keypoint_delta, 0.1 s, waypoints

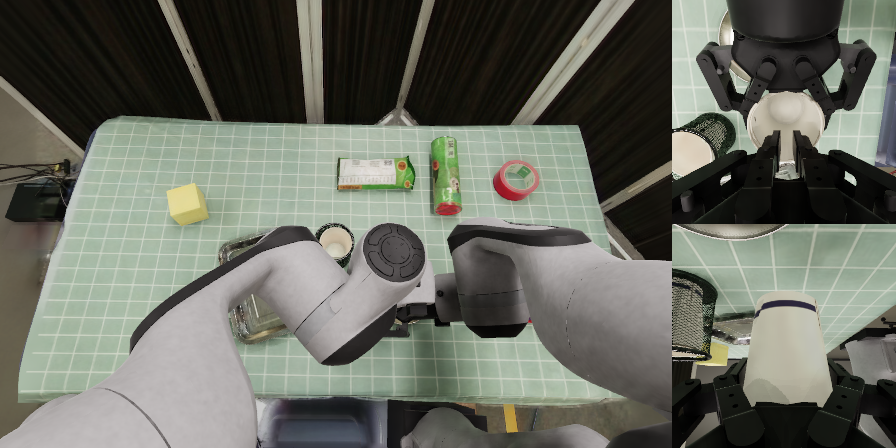R 66 752 119, -88 48 1, 0 0 -100, 62. L 63 697 118, -2 100 1, -1 1 -100, 13. Camera 876, 1 93 36, 100 -1 0

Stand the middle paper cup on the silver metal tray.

R500500499501501496501501505 L508511501505500507505500491
